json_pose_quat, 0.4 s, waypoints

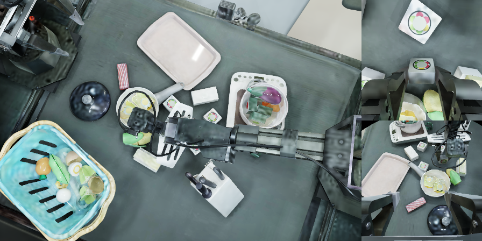R -6 -268 256, -1 72 -70, 100 1 0, 65. L 88 -25 27, 1 -20 -98, 100 6 0, 36. Camera 153 38 757, -16 -8 -98, -37 93 -1
{"right": {"position": [-0.006, -0.268, 0.256], "rotation": [0.277, -0.648, -0.654, -0.275], "gripper": 0.065}, "left": {"position": [0.088, -0.025, 0.027], "rotation": [0.072, 0.683, 0.723, -0.070], "gripper": 0.036}}

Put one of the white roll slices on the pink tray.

{"right": {"rotation": [0.276, -0.649, -0.653, -0.275]}, "left": {"position": [0.086, -0.024, 0.056], "rotation": [0.070, 0.684, 0.723, -0.069], "gripper": 0.000}}
